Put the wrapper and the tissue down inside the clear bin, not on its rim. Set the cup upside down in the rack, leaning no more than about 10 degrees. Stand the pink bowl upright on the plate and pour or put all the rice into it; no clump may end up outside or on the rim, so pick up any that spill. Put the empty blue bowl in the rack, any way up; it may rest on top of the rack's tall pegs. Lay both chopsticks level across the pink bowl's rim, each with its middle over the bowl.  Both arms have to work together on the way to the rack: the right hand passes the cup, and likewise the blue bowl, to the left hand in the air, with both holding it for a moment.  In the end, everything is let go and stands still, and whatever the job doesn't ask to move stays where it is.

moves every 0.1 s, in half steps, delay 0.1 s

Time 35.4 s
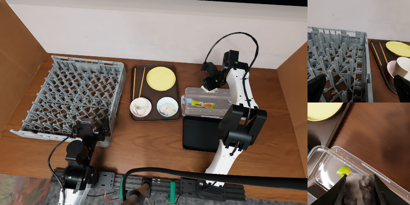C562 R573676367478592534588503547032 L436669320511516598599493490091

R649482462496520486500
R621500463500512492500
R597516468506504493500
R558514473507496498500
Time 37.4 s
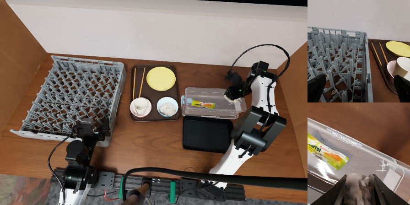C562 R600682355487594530593502536032 L436669320511516598599493490091

hold
hold
R499508502
R499518502
R498542501
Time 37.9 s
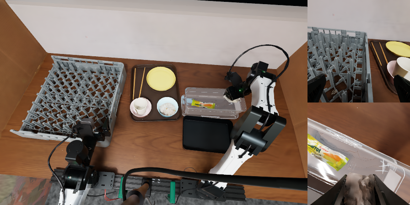C562 R600683356487594531593501536032 L436669320511516598599493490091

R498562499499498502500
R497574495
R495576494
R495568494
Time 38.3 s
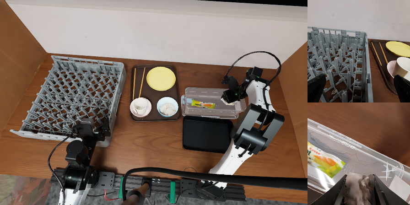C562 R600693356487594531593501536032 L436669320511516598599493490091

R497560497
R497544497
R497530497
R498514499
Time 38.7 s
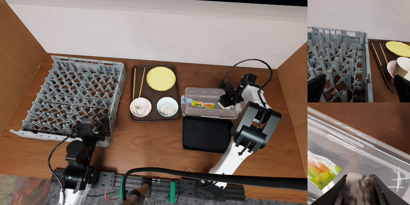C562 R599703355486594530593502536032 L436669320511516598599493490091

R500504500
R499500502500498500536
R499500502500498500536
R499500502500498500519
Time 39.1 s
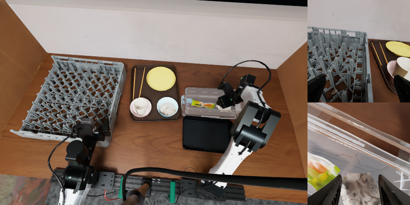C562 R599704355486594530593502536058 L436669320511516598599493490091

hold
hold
hold
R503462505504498499500
R504428507507498498500
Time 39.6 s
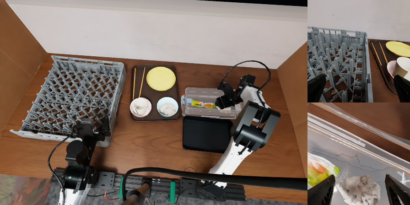C562 R599704355486595529593502536067 L436669320511516598599493490091

R508366515512498493500
R514306529522498490500
R502286530525498486500
R486294525527498487500
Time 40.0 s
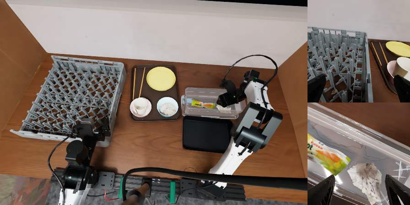C562 R598692354484595526593506536067 L436669320511516598599493490091

R437358509517498491500
R402414500510498493500
R367458484499500496500 L501486504500504494500
R353480474495502496500 L502470509498506487500
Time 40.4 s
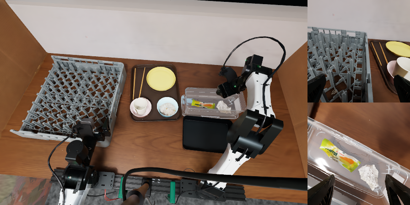C562 R586673356486594531591500541067 L436669320511516598599493490091

R356482472495506496500 L506452521490516476500
R362474474497510495500 L516430532489526468500
R366468473497510495500 L524428538484536462500
R367468469495512494500 L535440537479544458500
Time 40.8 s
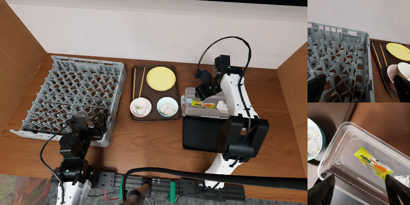C562 R559673352486596524589502546067 L433664324513523596598483490091

R368472474495512494500 L539448532476546455500
R368476482495512494500 L539448530476546455500
R367474492497512495505 L538446528478546456500
R365474506501512496505 L533444529481544459500
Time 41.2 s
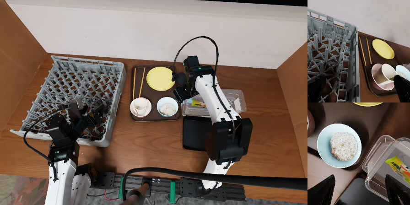C562 R533672347488598517588502548068 L435660331534534587589459481091

R363480504499512496500 L529446521489536468500
R363484497497512495500 L526454512495528476500
R365484498501512496500 L521472500502520486500
R368484503503512497500 L514494494504514495500
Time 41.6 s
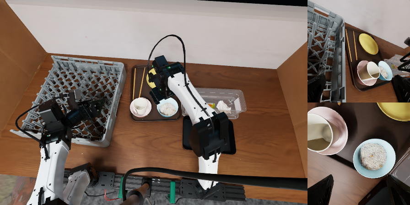C562 R504672345490599512586502550072 L438656334553536577577443473091

R387496509504514499515 L510498495503510497500
R406508516506514500515 L506498495502506499500
R441510518504514499512 L503498497
R465506519504512499505 L503498497
